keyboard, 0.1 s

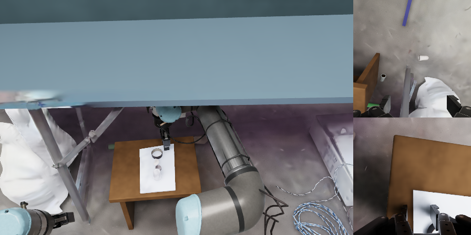R -77 920 786, 2 99 -11, 18 -11 -98, 40. L -396 808 392, -16 88 45, -95 -2 -31, 88. Camera 1233, -2 70 72, 100 3 0

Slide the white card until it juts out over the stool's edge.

R> f1 x1
